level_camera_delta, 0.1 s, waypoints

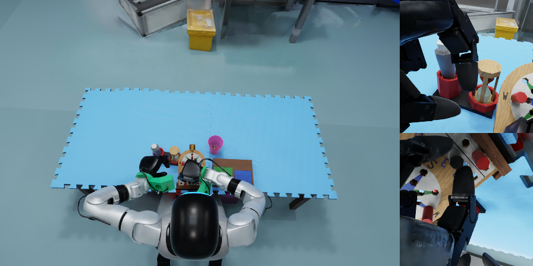R -23 1048 392, -4 98 17, -99 -6 9, 19, tips 7 73 125, 4 101 118, -42 46 51. L -123 979 414, 46 87 15, -29 31 -91, 18, tips -4 -76 127, -5 -101 122, -46 -48 60. Camera 1105, 2 85 52, 100 -2 0

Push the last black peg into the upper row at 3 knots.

R500487489500501500507t500501500i500499500 L479489504500500500512t500500500i500500500
